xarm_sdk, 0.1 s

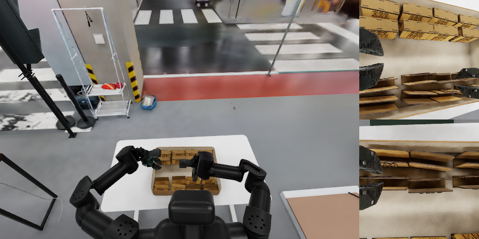R 415 -69 116, 0 14 -99, 100 -4 0, 16. L 486 160 176, 10 -48 -87, -99 5 -14, 14. Camera -98 42 1249, 69 -3 -72, -5 -100 -1
right.set_servo_cartesian([414.6, -68.9, 115.6, -179.9, -8.3, 87.4])
right.set_gripper_position(140)
left.set_servo_cartesian([485.9, 159.6, 176.5, -170.6, -27.9, -97.1])
left.set_gripper_position(125)

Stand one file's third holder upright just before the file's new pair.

right.set_servo_cartesian([413.4, -68.0, 99.6, -180.2, -8.0, 87.0])
right.set_gripper_position(127)
left.set_servo_cartesian([485.9, 159.6, 176.5, -170.6, -27.9, -97.0])
left.set_gripper_position(128)
